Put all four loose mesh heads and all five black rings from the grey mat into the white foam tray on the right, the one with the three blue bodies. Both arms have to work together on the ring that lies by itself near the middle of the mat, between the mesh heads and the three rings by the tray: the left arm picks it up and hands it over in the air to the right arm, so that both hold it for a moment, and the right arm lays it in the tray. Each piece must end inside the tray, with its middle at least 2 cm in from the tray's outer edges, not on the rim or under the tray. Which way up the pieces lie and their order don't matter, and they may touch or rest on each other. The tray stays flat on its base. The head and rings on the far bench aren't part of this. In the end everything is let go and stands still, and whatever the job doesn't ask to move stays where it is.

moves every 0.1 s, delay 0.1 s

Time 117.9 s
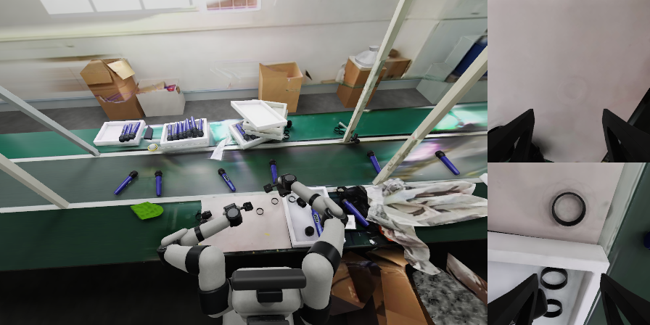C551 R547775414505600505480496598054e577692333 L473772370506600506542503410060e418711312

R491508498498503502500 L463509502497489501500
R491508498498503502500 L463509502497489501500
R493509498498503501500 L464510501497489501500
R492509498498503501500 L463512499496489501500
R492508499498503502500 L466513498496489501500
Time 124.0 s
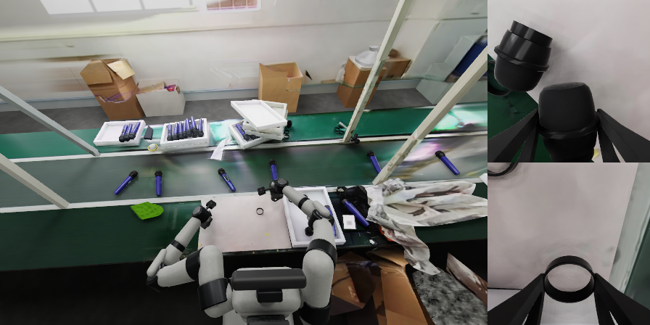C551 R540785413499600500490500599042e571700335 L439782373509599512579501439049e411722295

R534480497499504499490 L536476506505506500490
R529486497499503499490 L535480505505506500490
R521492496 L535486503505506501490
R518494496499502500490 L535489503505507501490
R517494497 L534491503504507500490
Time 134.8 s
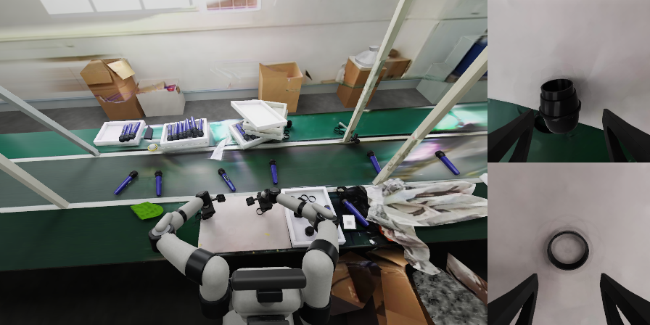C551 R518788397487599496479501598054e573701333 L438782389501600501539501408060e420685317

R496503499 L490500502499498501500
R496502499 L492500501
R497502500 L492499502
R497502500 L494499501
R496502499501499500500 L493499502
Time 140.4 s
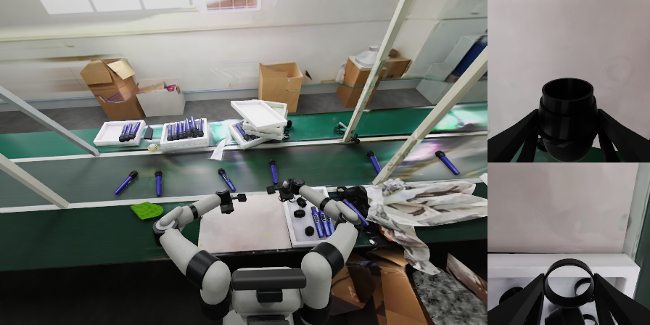C551 R549771403487599502493497600042e589688325 L472768385503600506517505402050e425679322

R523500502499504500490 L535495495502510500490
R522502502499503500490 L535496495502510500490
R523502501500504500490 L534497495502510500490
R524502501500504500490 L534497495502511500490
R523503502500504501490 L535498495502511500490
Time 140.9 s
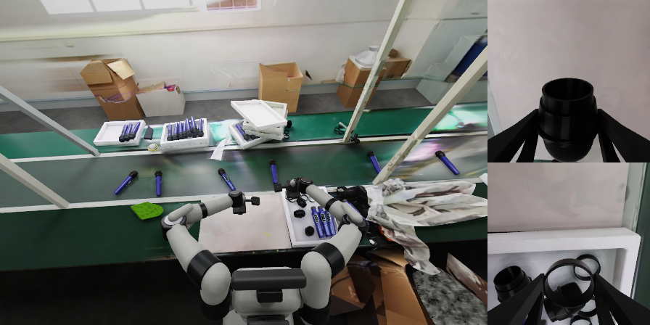C551 R558770405487599504498496600042e592688323 L489766383505600508500508400050e431680326

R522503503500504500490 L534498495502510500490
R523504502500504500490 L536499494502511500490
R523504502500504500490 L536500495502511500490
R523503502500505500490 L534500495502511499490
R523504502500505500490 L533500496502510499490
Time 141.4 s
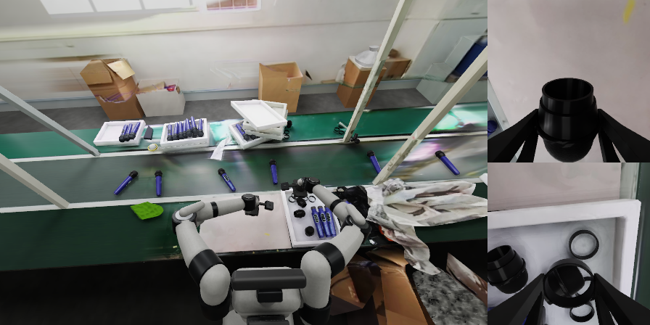C551 R569772406487599505504495600042e593688322 L507766381509599511482512402050e439682331

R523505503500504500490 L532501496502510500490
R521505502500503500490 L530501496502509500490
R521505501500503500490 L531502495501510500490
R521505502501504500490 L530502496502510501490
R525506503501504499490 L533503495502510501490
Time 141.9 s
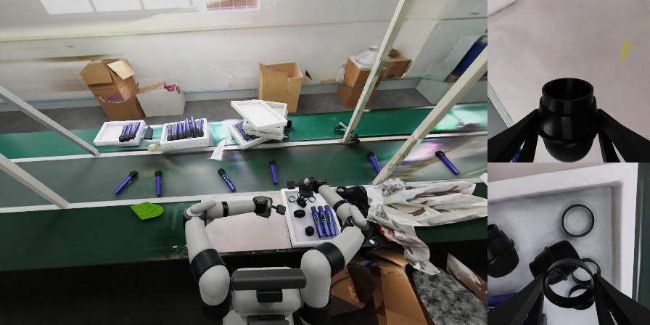C551 R578774409486599508510494599042e594690321 L524768379511598513465516408050e449685335

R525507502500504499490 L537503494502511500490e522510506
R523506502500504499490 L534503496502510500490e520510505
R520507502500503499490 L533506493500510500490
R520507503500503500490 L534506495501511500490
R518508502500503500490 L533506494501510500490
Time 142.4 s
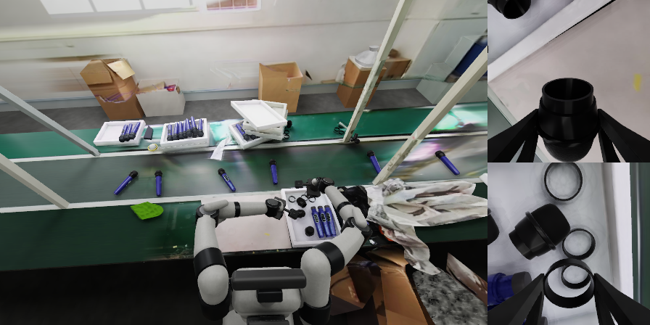C551 R590776410488599510516492598042e594691322 L540769379514598515451520415050e459688338

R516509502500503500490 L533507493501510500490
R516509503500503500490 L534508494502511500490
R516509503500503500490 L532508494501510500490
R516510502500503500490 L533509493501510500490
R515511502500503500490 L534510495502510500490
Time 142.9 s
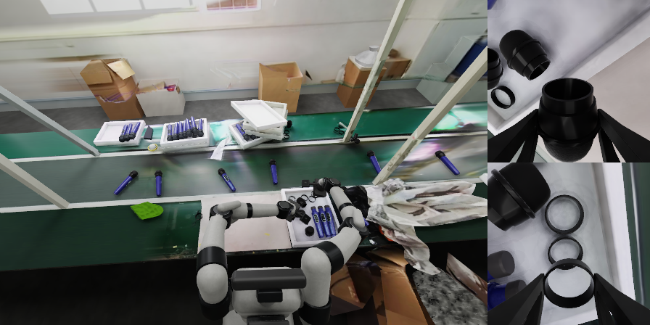C551 R599779412489599512522491597042e593695323 L557772377518597516437524426050e472692338

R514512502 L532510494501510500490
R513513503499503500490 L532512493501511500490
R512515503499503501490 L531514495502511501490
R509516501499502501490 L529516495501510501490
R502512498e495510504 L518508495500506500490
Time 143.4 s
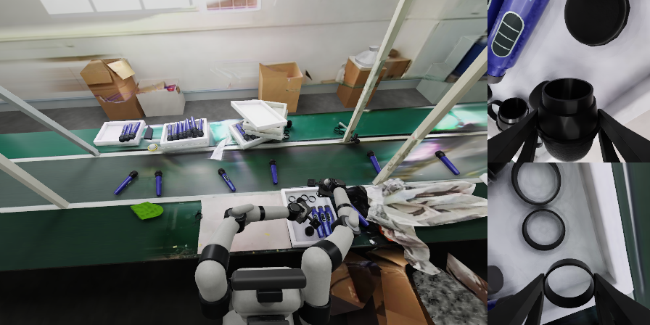C551 R609783415490598515528489595042e589699327 L573778376521596516425526439050e484696336

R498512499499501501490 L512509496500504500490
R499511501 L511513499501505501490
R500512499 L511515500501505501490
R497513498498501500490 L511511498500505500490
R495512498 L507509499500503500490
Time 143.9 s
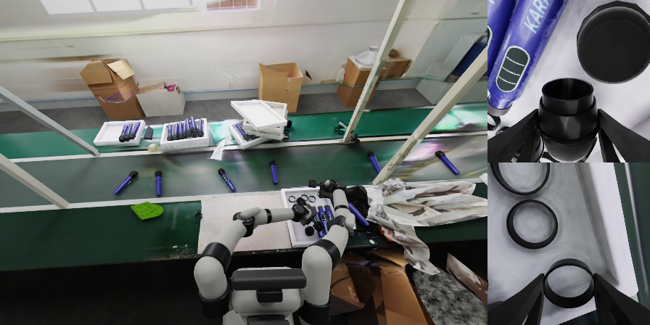C551 R610787416490598515529488595042e586703329 L579784375522596515421526445050e492700334

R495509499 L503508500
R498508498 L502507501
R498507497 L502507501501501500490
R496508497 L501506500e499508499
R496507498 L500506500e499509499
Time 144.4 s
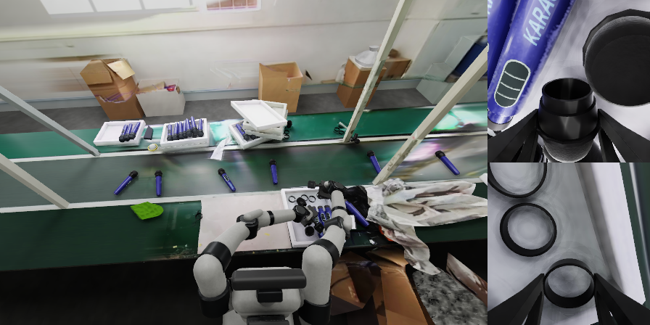C551 R609790416491598515530488595042e584706329 L580787376522596516420527447050e495702332

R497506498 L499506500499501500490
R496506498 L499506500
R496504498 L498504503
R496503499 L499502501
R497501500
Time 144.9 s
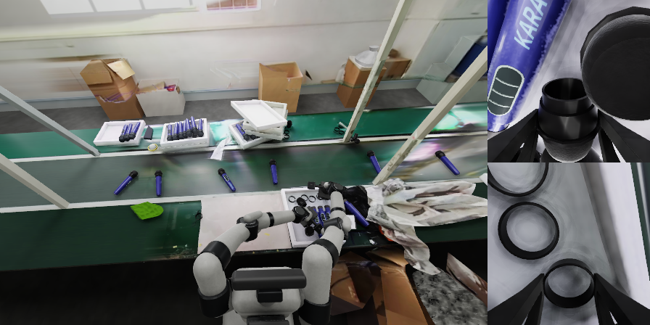C551 R610791416491598515530489595042e584707330 L581789376523596515420527447050e495704332

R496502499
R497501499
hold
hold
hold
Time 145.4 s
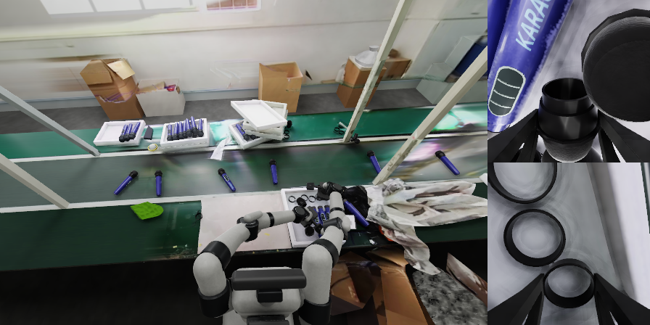C551 R608792415490599513529490595042e584708330 L581789376523596515419527447050e495704332

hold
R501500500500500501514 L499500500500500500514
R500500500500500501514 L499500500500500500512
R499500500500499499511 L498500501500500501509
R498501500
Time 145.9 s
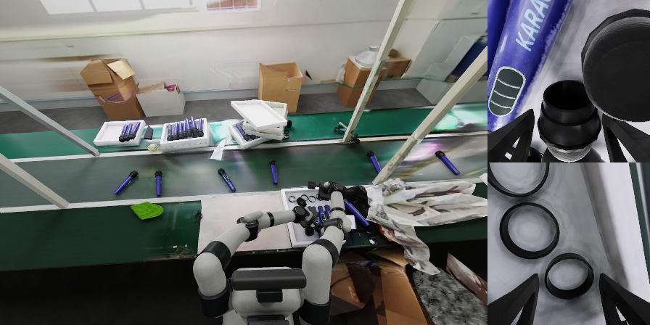C551 R607792415489599513528491595054e584706329 L580789376523596515419527447060e494703332

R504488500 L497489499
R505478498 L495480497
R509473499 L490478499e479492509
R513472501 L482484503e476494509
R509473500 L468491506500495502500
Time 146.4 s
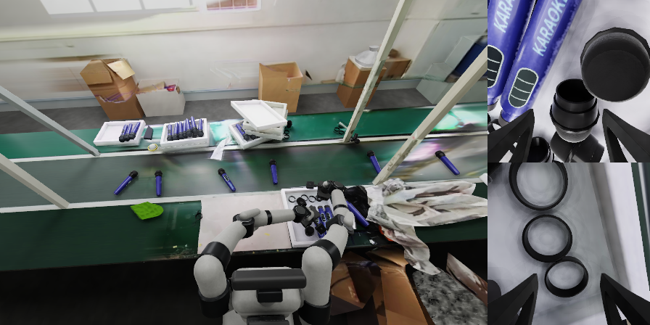C551 R608784414489599513529491595055e587699328 L578780373524596514419527448060e486700335

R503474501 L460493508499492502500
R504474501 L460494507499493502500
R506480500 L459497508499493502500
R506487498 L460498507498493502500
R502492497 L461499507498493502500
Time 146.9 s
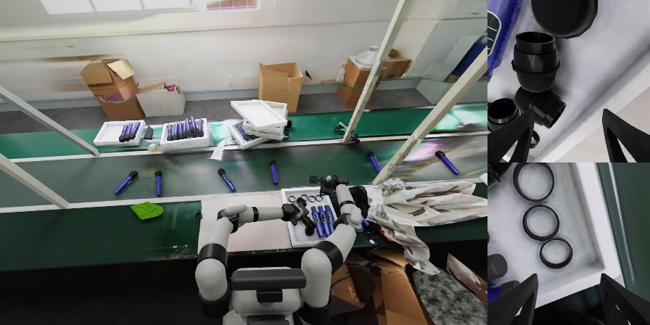C551 R609774416490598515529488595055e590693326 L562778374521597514424525440060e473697338

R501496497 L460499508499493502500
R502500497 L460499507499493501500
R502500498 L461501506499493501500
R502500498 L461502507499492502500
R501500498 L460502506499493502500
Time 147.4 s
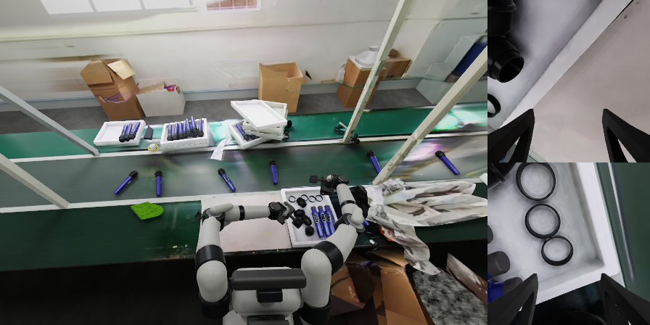C551 R608774415489598515529489595055e591692326 L544778377517598513431521431060e459694337

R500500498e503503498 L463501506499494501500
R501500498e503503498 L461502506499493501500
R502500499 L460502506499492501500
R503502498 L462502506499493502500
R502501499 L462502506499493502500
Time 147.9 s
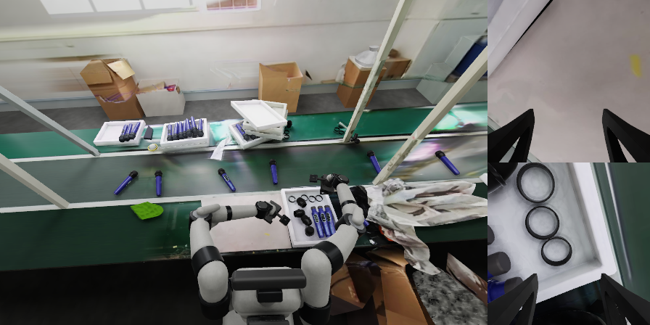C551 R608772416489598515529489595055e591692325 L526778379514598512439518423060e448691335

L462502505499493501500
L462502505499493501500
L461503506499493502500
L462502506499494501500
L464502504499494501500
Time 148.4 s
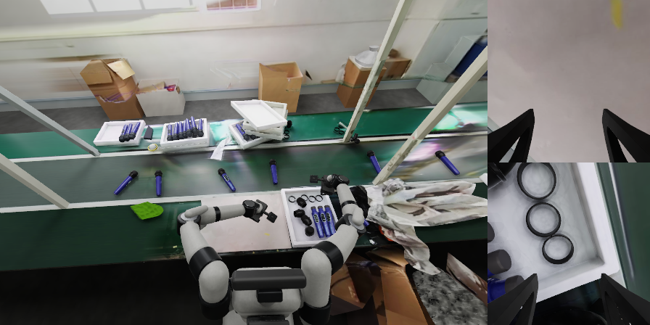C551 R609773415490598514529489595055e591692325 L506780381510599510448514416060e437688330

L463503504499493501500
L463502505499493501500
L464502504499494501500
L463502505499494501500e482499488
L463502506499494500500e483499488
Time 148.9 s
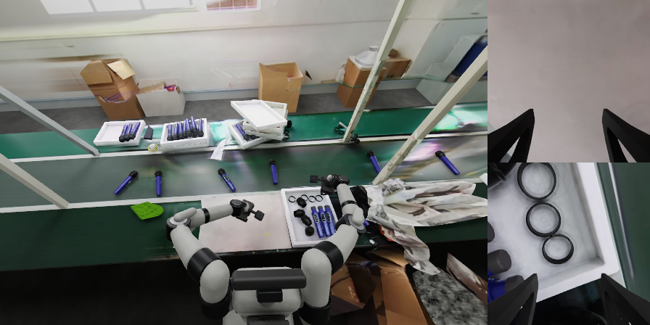C551 R609773415490598514529489595055e591692325 L490781383508599509456512411060e430686326

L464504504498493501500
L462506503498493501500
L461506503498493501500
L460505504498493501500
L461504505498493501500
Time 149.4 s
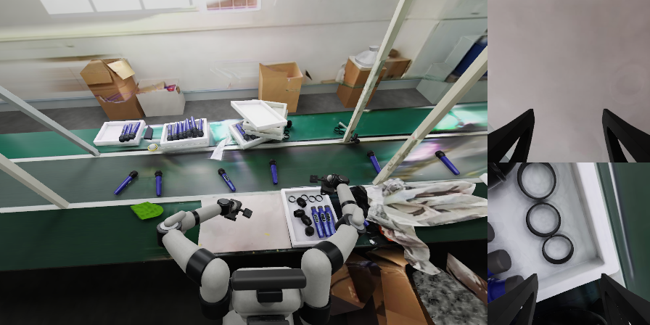C551 R609773415490598514529489595055e591692325 L473783384506600507465509407060e424685321

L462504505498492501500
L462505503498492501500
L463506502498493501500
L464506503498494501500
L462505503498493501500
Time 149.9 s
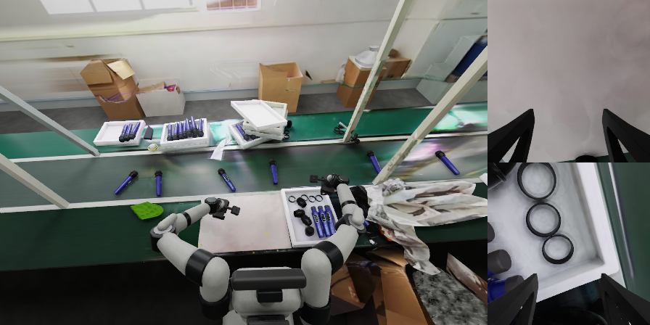C551 R609773415490598514529489595055e591692325 L456784387504600506475507403060e420685317

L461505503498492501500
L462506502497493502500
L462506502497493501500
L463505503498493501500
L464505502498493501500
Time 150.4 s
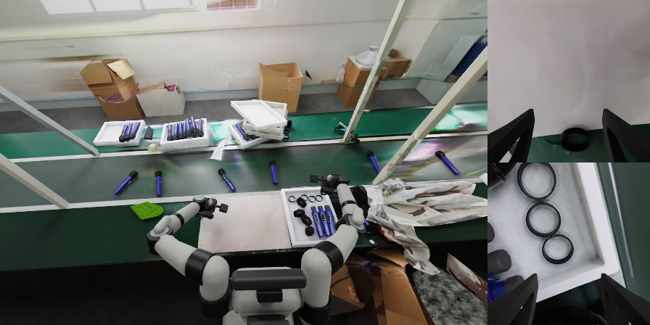C551 R609773415490598514529489595055e591692325 L438786389502600503486503401060e418685316

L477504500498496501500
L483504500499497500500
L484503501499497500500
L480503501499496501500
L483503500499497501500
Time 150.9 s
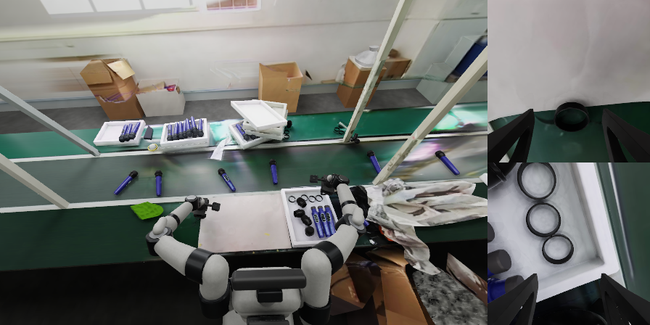C551 R609773415490598514529489595055e591692325 L428788390500600502492502400060e417687315

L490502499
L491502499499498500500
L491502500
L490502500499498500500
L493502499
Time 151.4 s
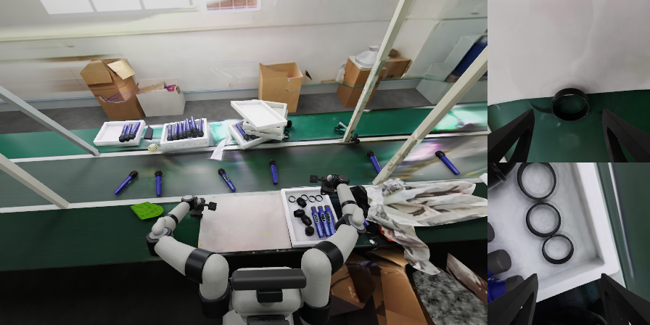C551 R609773415490598514529489595055e591692325 L424788390501600501494501400060e417687315

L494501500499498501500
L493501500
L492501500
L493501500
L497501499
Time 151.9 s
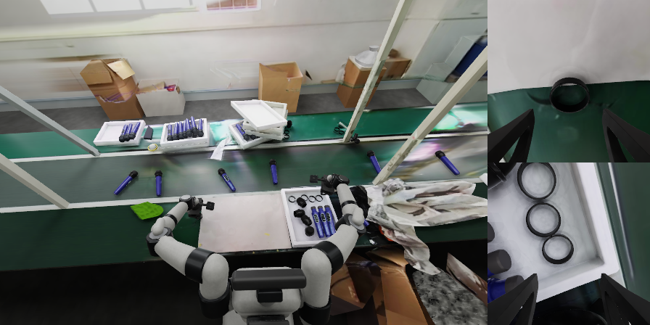C551 R609773415490598514529489595055e591692325 L421789390500600500496500400060e417688315

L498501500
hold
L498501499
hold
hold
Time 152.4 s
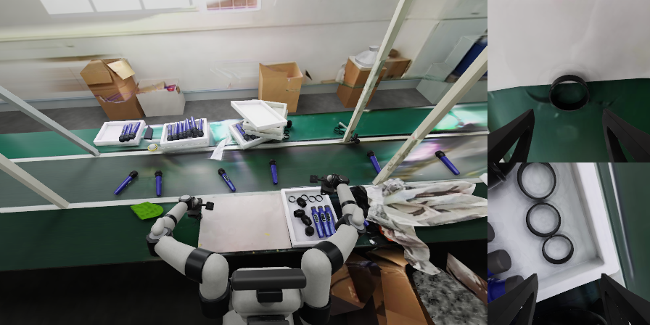C551 R609773415490598514529489595055e591692325 L421789390500600500496500400060e417688315

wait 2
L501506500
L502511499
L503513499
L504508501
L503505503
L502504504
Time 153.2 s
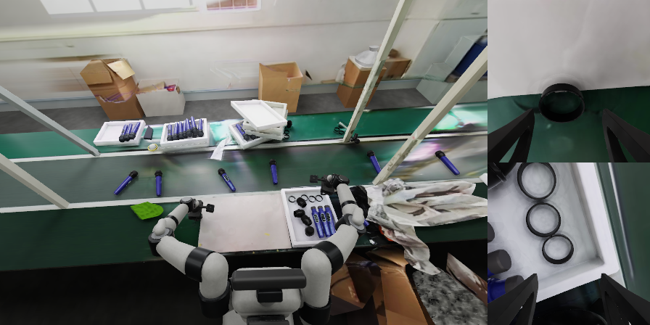C551 R609773415490598514529489595055e591692325 L421793389499600498497498400060e418691316

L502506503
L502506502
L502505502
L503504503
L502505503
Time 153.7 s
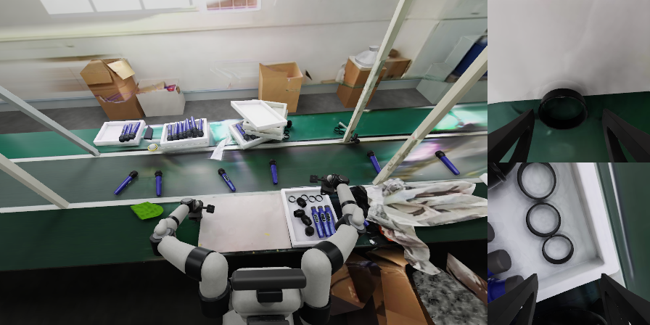C551 R609773415490598514529489595055e591692325 L421796389499600498497498400060e418692317

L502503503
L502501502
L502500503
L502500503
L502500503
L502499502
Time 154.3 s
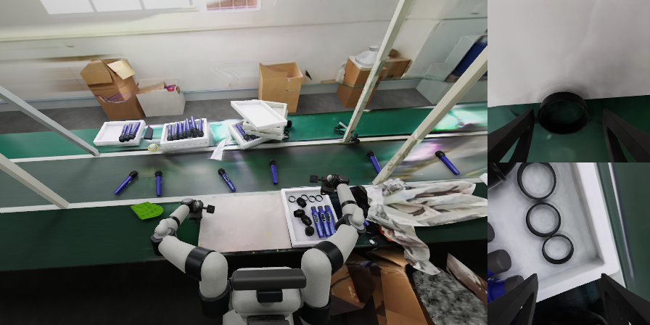C551 R609773415490598514529489595055e591692325 L421797389499600499497499400060e419693317

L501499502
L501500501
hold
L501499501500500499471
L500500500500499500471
